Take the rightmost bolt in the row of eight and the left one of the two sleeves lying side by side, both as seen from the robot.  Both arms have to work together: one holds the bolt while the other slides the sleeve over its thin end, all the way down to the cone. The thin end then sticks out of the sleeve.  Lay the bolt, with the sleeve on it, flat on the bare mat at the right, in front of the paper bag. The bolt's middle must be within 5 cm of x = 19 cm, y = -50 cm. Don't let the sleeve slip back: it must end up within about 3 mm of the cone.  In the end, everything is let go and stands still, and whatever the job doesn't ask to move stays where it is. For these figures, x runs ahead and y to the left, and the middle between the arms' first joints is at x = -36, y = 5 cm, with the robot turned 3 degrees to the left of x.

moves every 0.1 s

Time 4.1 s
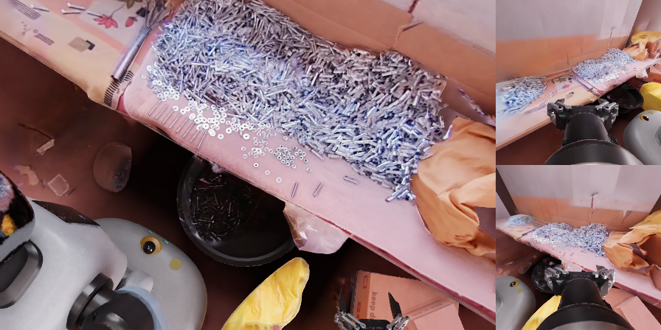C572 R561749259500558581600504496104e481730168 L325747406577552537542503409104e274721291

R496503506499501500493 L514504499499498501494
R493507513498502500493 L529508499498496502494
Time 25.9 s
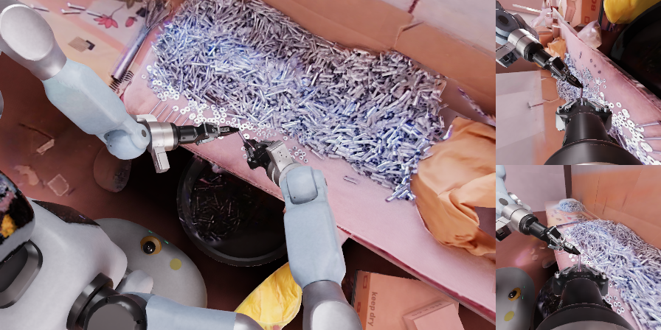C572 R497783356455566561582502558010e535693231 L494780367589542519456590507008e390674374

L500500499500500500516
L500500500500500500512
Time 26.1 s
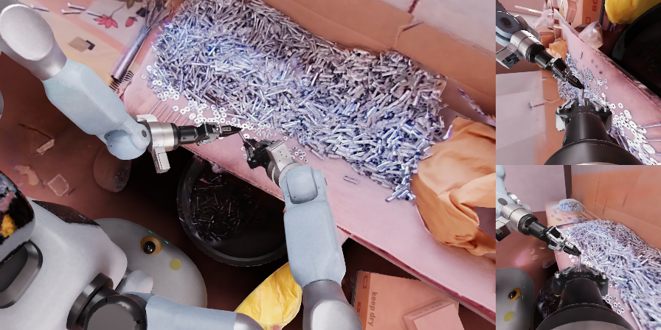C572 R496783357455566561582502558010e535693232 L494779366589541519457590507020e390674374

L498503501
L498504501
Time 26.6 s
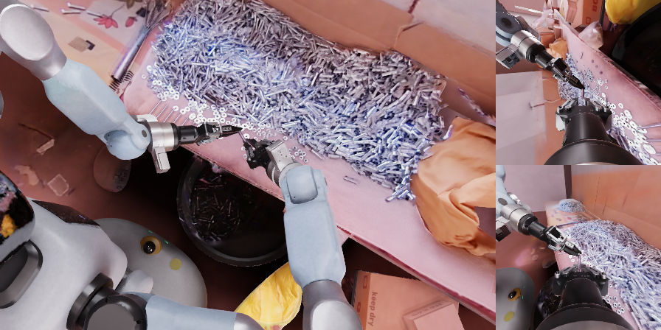C572 R496782356455565561581502558010e535693231 L494779366589541519457590507021e390673374

R507504489 L481496506
R521506483498502499491 L479495508
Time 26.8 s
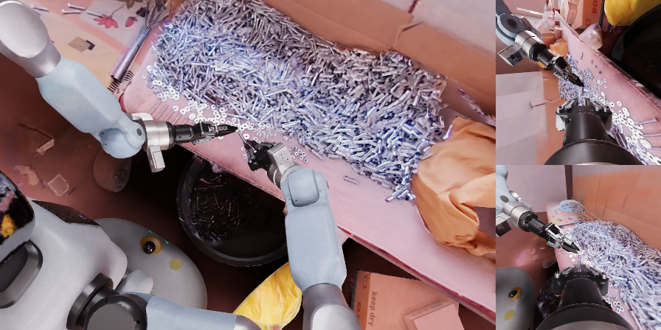C572 R498783354455565561581502558010e535693229 L491777366589541518457590507021e387672375

R531507481497503499491 L482496509e480496505
R537505481497503498491 L483497508e480498506
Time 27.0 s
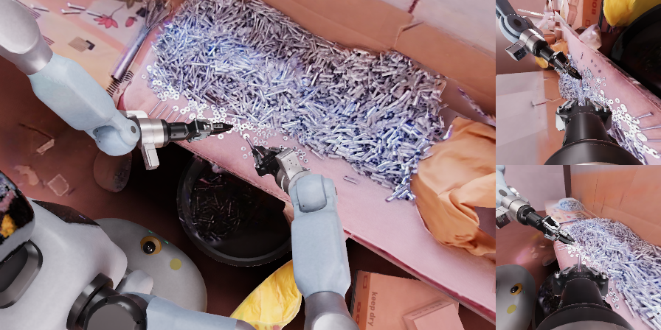C572 R504783351456566560582502557010e535693226 L488776367589541518457590507021e384670376

R526505487498502498491 L487500507
R526504488498503499491 L488499506
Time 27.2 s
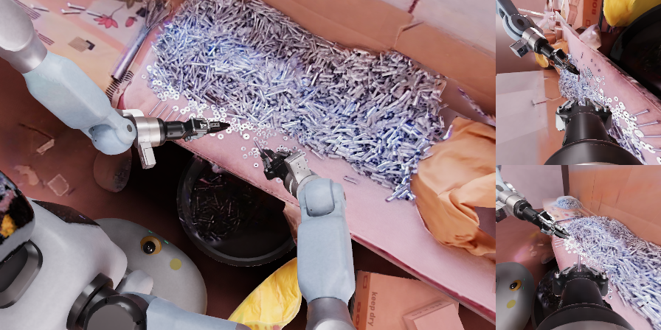C572 R508783349457567560583502556010e534693224 L486775367589541518457590507021e381670376

R530505483498503499491 L486498508
R538506481498504499491 L483497509
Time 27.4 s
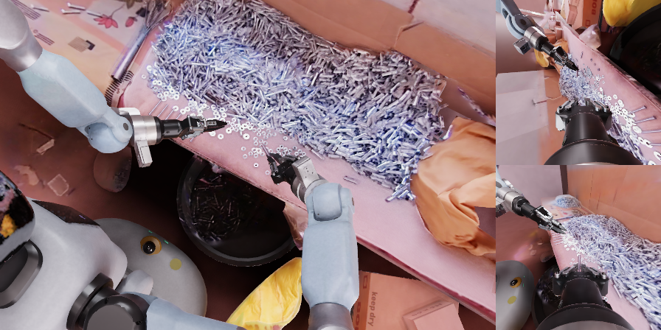C572 R514784346459568560584502555010e534693222 L484774368589541518457590507021e379668376

R525506486498503499491 L488499507
R526505487498503499491 L488499507
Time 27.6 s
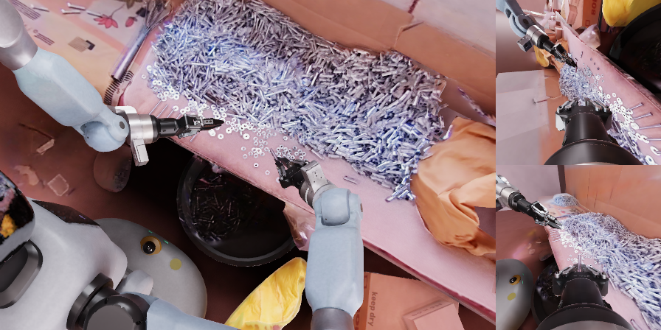C572 R519784343460569560584502554010e533693220 L482773369589541518457590507021e378667376

R530505483498502499491 L486498508
R538506480497504498491 L483497509
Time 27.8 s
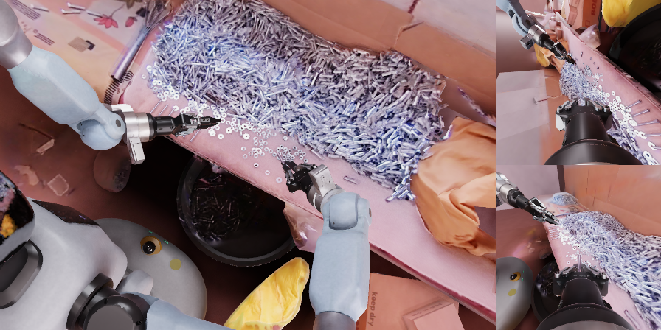C572 R524785340461570560585502553010e533693218 L480772370589541518457590507021e376666376

R526506486498503499491 L488499507
R525505486498502499491 L493502505
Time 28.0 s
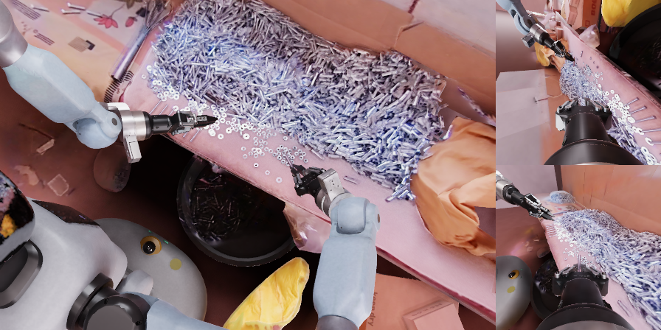C572 R529785338462570560586502552010e532693217 L479771370589541518457590507021e374665376

R530507482497503499491 L496503504
R537507479497504499491 L496503504
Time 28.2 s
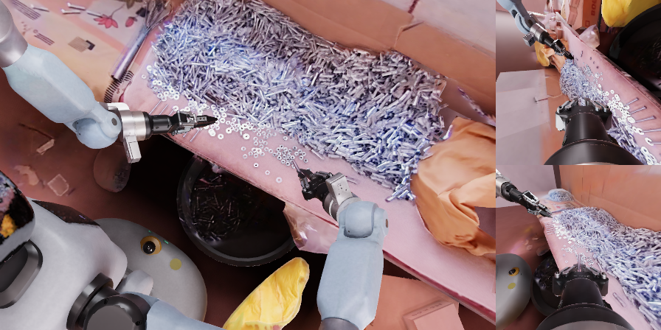C572 R535786335463571560586502551010e532693216 L478771370589541518457590507021e374665376

R526506485498503499491 L496503504
R526506486498503499491 L497502503
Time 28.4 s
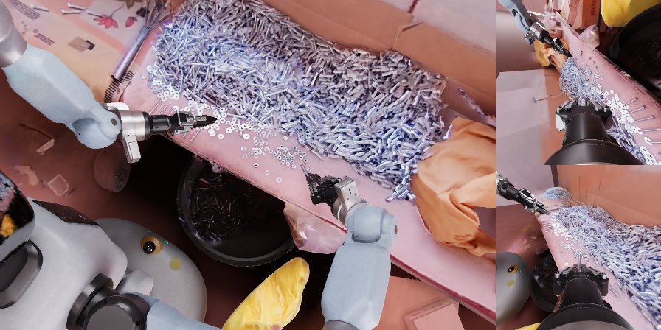C572 R539786333465572560587502549010e532693216 L478772370589542518457590507021e374665376

R530507482498503499491 L497502504
R537508479497504499491 L497502504
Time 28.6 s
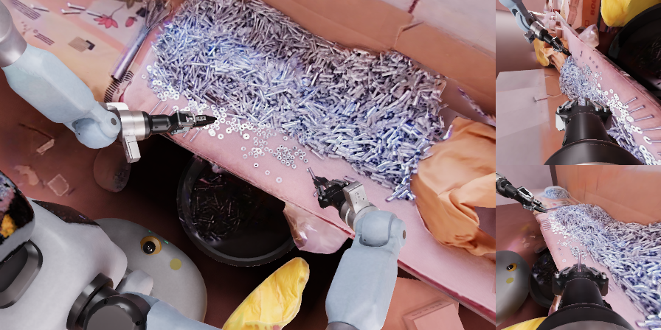C572 R545787330466573560588502548010e532693216 L478772370589542519457590507021e374665376

R525507484497503499491 L499501503
R525508484498502499491 L499501502e505497498
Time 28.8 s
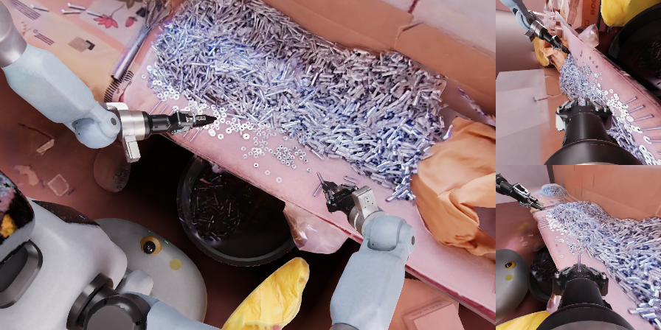C572 R550787327467573559588502547010e532693216 L478772371589542519457590507021e374664376

R529509481498502499491 L499501502e505498498
R537511478496504499491 L499502501
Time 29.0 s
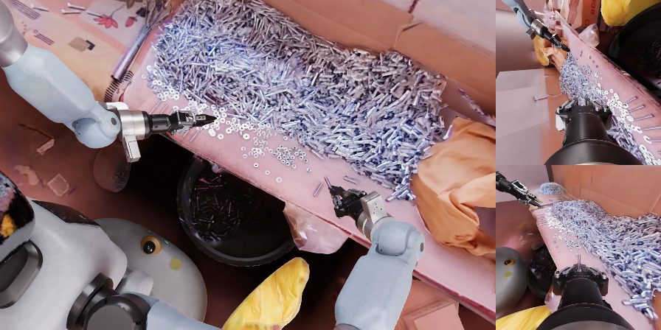C572 R556789324468574559589501546010e532694216 L478772371589542519457590507021e375664375

R523508485497503500491 L499502501
R523508486498503499491 L499502501
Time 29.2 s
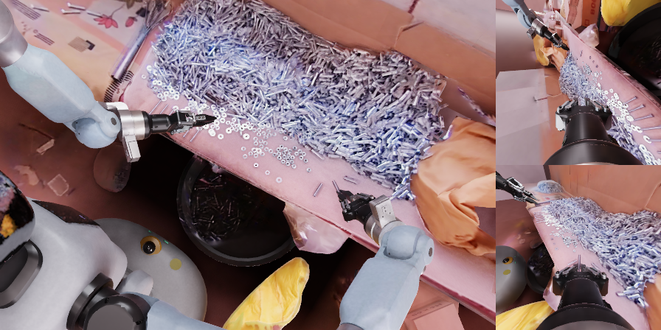C572 R561789322470575559590501544010e532694217 L478772371589542519457590507021e375664375

R528510481497502499491 L499502501
R534511478497503499491 L499502501
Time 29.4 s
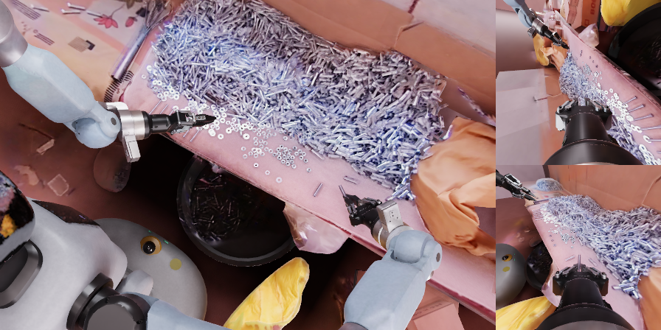C572 R566791319471576558590501544010e533694218 L478772371589542519456590507021e375664375

R524509485498503499491
R524511484497503500491
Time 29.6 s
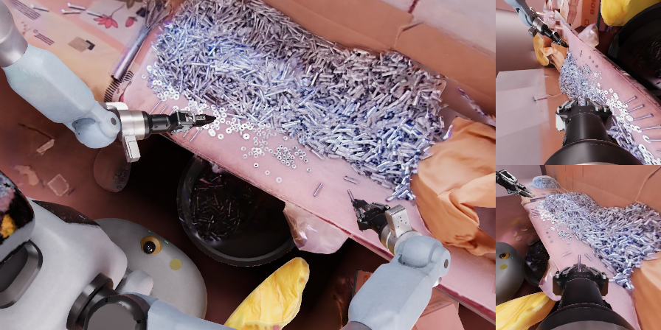C572 R571792316472576558591501542010e533695220 L477772371589542519456590507021e375664375

R527512482497503500491
R534515478497504498491
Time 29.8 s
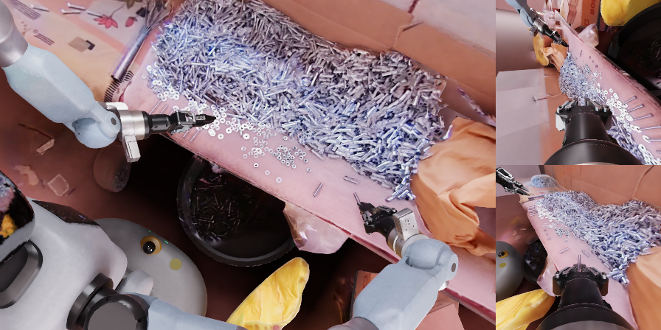C572 R576794314473577558591501541010e534695223 L477772371589542519456590507021e375664375

R524511482497503499491
R520514485497502500491
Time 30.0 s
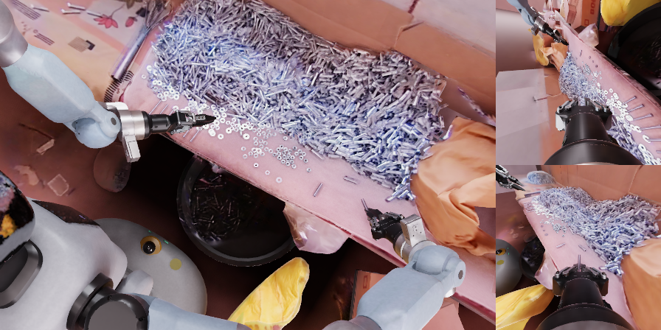C572 R580795311474578557592501539010e534696225 L477772371589542519456590507021e375664375

R521517486498502500491
R522519483497503499491
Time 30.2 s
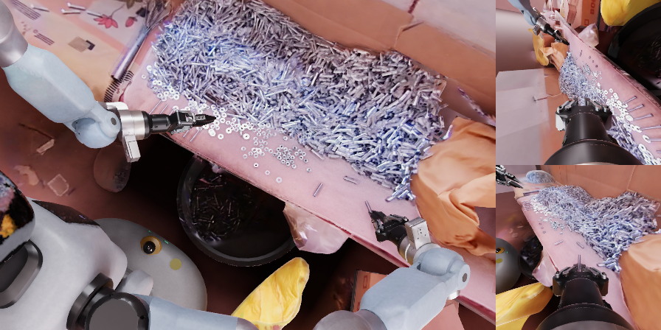C572 R584798309475578557592501539010e535698228 L477772371589542519456590507021e375664375

R519515484497503499491
R514511488
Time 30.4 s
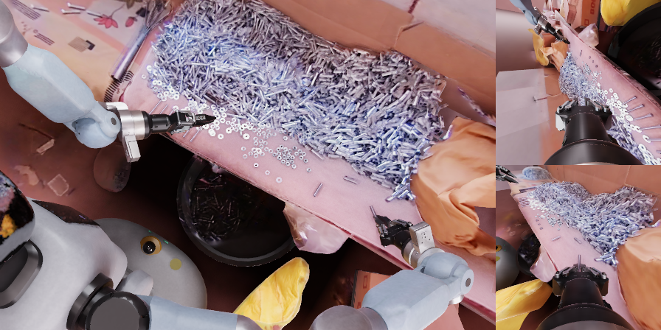C572 R587801307476579556593501538010e535700230 L477772371589542519456590507021e375664375

R508508492
R507508493496501498491
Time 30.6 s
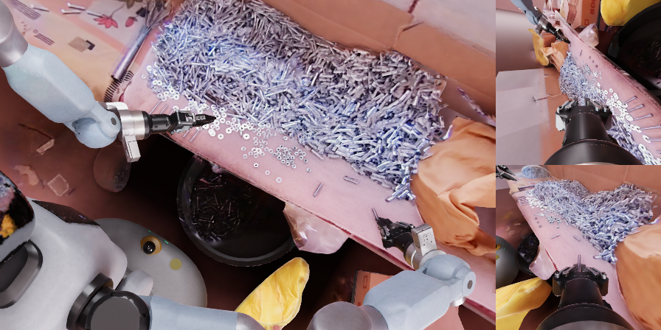C572 R588802306477580555593501537010e535701232 L477772371589542519456590507021e375664375

R505509495494501498491
R504508497494501498491
